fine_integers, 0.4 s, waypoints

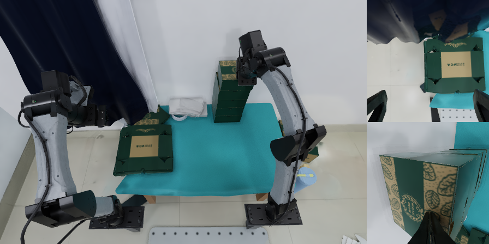R 465 -197 325, 61 -1 -79, -79 -1 -61, 2. L 276 356 318, 45 -2 -89, 0 -100 2, 98. Camera -131 30 903, 55 1 -84, -2 -100 -2
46533,-19656,32493,-18569,18354,-6421,206,27614,35562,31796,30379,68,7241,9820

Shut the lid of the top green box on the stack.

43610,-19407,36246,-18435,18513,-6293,264,27617,35558,31823,30383,19,7261,9820
